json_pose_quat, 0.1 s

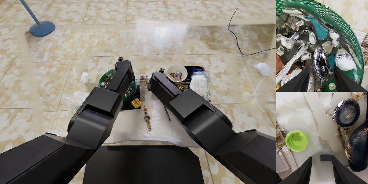R 599 -86 16, 16 -4 -99, -33 -94 -2, 38. L 638 99 64, 20 5 -98, 25 -97 0, 43. Base. Camera 217 23 666, 50 0 -87, -1 -100 0
{"right": {"position": [0.599, -0.086, 0.016], "rotation": [0.004, 0.982, -0.168, 0.083], "gripper": 0.038}, "left": {"position": [0.638, 0.099, 0.064], "rotation": [0.011, -0.987, -0.126, -0.103], "gripper": 0.043}, "base": [0.000, 0.000, 0.000]}

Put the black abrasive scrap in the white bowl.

{"right": {"position": [0.599, -0.087, 0.016], "rotation": [0.006, 0.982, -0.168, 0.084]}}
